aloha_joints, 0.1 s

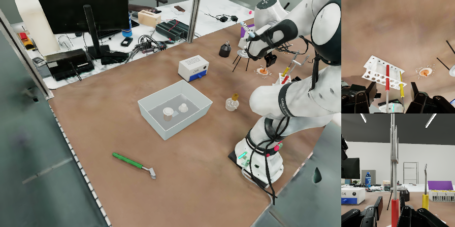R joints 85 54 27 -103 -88 56 155, 113 7 165, 98 -6 19, -6 -100 2, 34. L joints -54 -32 12 -159 -34 141 -88, 260 195 274, -8 -52 -85, 94 -31 10, 64. Camera -57 1133 788, 48 -45 -76, -62 -78 7
[-0.947, -0.552, 0.216, -2.777, -0.592, 2.460, -1.528, 0.72, 1.492, 0.941, 0.463, -1.791, -1.539, 0.973, 2.709, 0.38]

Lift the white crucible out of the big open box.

[-0.831, -0.639, 0.186, -2.837, -0.468, 2.406, -1.613, 0.72, 1.422, 0.827, 0.550, -1.895, -1.416, 1.010, 2.699, 0.00]
